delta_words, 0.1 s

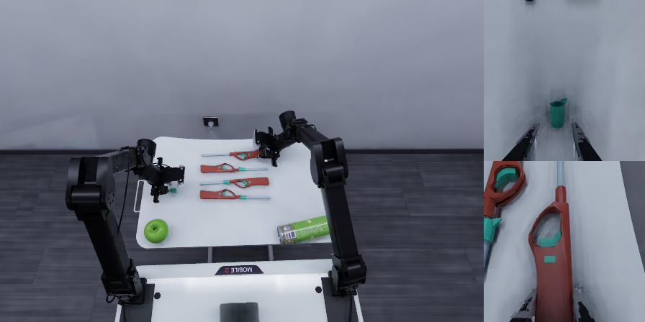R 58 982 596, -72 69 -2, -4 -1 100, 30. L -278 965 440, 26 96 2, 4 1 -100, 26. Camera 996, -1 87 50, 100 1 0

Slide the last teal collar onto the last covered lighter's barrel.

R right 0 close 14 L right 3 down 10 tipnear 1 open 1
